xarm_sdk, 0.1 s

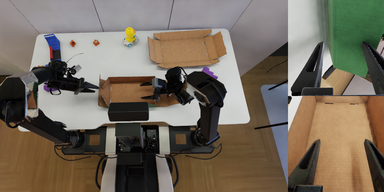R 227 -35 56, -1 95 -30, 100 1 0, 64. L 232 209 80, 2 -80 -60, 2 -60 80, 56. Camera -48 -36 820, 31 0 -95, -1 -100 0
right.set_servo_cartesian([227.4, -34.6, 56.0, 179.4, -72.4, 91.4])
right.set_gripper_position(569)
left.set_servo_cartesian([231.8, 208.7, 80.1, 126.8, -0.1, 1.7])
left.set_gripper_position(492)

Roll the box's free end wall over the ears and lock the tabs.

right.set_servo_cartesian([226.7, -34.8, 53.1, 181.4, -72.1, 89.6])
right.set_gripper_position(561)
left.set_servo_cartesian([229.5, 182.7, 73.4, 125.4, 0.0, 0.8])
left.set_gripper_position(567)
